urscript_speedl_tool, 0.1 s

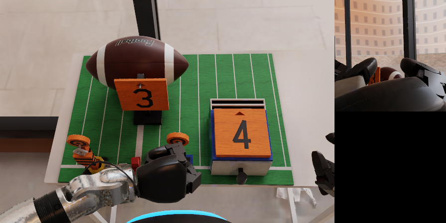R 243 543 250, -66 -40 63, 68 3 73, 36, tips -13 62 129, -14 106 126, -48 44 59. L -20 631 263, 14 63 77, 95 12 -27, 38, tips 11 63 125, 12 111 132, 47 44 55. Camera 757, -5 85 52, 100 5 0

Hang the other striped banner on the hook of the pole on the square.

speedl(in_tool([0.000, 0.000, 0.000, 0.00, 0.00, 0.00]), a=5) # right
rq_move(147) # right
set_thumb([0.000, 0.000, 0.000]) # right
set_index([0.000, 0.000, 0.000]) # right
set_middle([0.000, 0.000, 0.000]) # right
speedl(in_tool([0.008, -0.008, 0.003, 0.03, 0.04, 0.02]), a=5) # left
rq_move(255) # left
set_thumb([0.000, 0.000, 0.000]) # left
set_index([0.000, 0.000, 0.000]) # left
set_middle([0.000, 0.000, 0.000]) # left
